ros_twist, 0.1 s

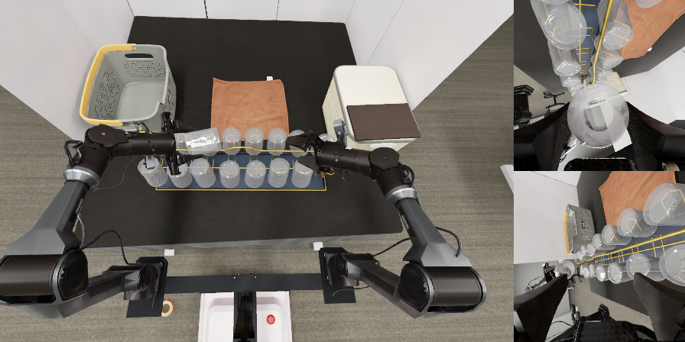R 310 -157 277, 46 74 -50, -16 -48 -86, 97. L 334 132 285, 33 -74 -59, 93 16 32, 65. Camera 0 0 850, 40 -6 -92, -5 -100 4

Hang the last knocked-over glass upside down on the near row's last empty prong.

right_twist: {linear: {x: 0.007, y: 0.014, z: 0.021}, angular: {x: 0.29, y: 0.28, z: -0.16}}
right_gripper: {position: 0.098}
left_twist: {linear: {x: -0.007, y: -0.126, z: 0.021}, angular: {x: 0.07, y: -0.08, z: -0.27}}
left_gripper: {position: 0.054}
